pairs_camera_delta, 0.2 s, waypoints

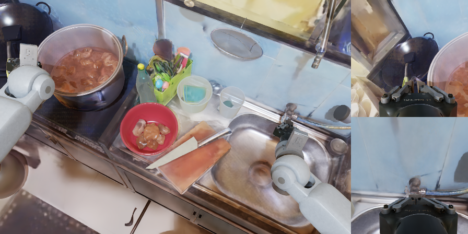R 394 10 1012, 32 -47 82, 93 33 -17, 0. L -496 -185 940, -48 -37 79, 85 0 52, 13. Camera 1007, 0 -44 -90

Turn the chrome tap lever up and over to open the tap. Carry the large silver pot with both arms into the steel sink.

R: position x=-6 y=-3 z=-1 rotation rx=+0.3 ry=-0.2 rz=-0.1 | L: rotation rx=+0.0 ry=-0.3 rz=+0.0 grip=-13
